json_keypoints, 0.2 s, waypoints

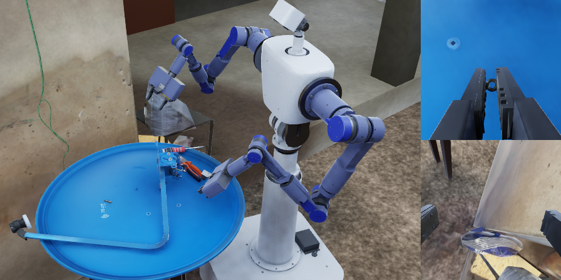R 456 -424 176, 58 2 -82, 49 -81 33, 72. L 428 145 103, 52 -45 -73, -66 -75 -1, 7. Camera 875 1474 1288, -28 -78 -56, -94 34 0
{"right": {"points": [387.1, -426.0, 273.8, 433.6, -386.4, 160.7, 478.9, -461.0, 190.8]}, "left": {"points": [365.2, 198.5, 190.7, 418.8, 134.8, 103.2, 436.6, 155.1, 103.5]}}

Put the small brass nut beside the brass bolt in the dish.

{"right": {"points": [387.1, -426.0, 273.8, 435.5, -389.8, 161.8, 477.0, -457.9, 189.6]}, "left": {"points": [402.9, 246.8, 223.0, 454.5, 182.2, 135.3, 470.0, 198.3, 135.4]}}
